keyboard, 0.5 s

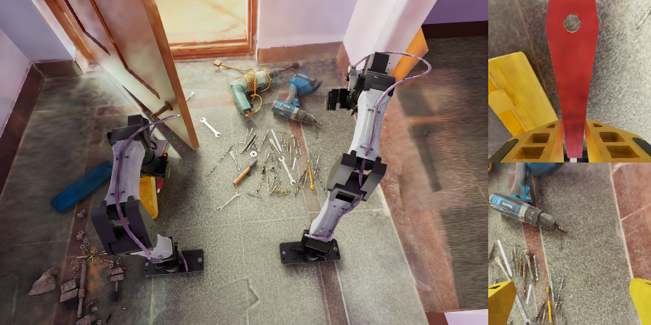R 334 702 589, 2 87 49, 100 1 -7, 94. L -290 802 384, 4 100 5, 100 -4 -9, 17. Camera 964, -1 88 47, 100 1 0

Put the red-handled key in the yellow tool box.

L> a63 r2 s21 k1 q9 l2 x17
